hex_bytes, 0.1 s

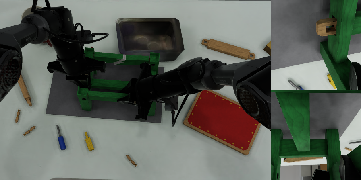R -29 866 359, -70 71 6, -8 0 -100, 14. L -126 862 395, 22 95 -22, 96 -25 -12, 6. Camera 955, 0 92 40, 100 0 0

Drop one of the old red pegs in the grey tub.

800800800800800800FFF8338007EA803816809FFF
